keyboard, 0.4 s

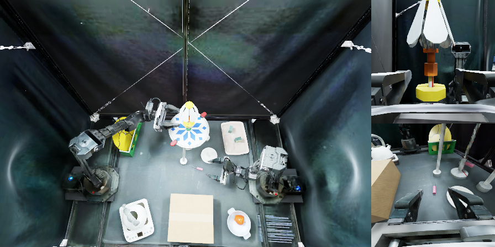R 142 1186 288, -93 28 22, 23 1 97, 67. L -23 908 466, 93 -32 -19, -20 -1 -98, 66. Camera 1250, 1 90 43, 100 -1 0

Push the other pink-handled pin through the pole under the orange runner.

R> a1 f4 s3 l1 L> r1
